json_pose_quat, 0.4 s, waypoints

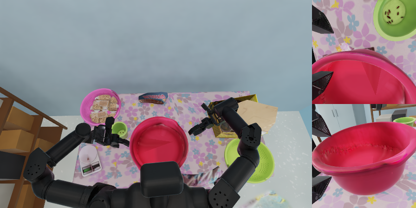R 371 -230 254, -39 73 -57, 12 -57 -81, 75. L 299 234 252, -9 -35 -93, 1 -94 35, 74. Camera 65 -3 1370, 44 1 -90, -1 -100 -2
{"right": {"position": [0.371, -0.230, 0.254], "rotation": [0.442, -0.873, -0.145, 0.148], "gripper": 0.075}, "left": {"position": [0.299, 0.234, 0.252], "rotation": [0.179, 0.983, -0.005, -0.044], "gripper": 0.074}}

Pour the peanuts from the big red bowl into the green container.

{"right": {"position": [0.374, -0.230, 0.259], "rotation": [0.444, -0.873, -0.144, 0.145]}, "left": {"position": [0.300, 0.233, 0.256], "rotation": [0.175, 0.984, -0.009, -0.042], "gripper": 0.075}}
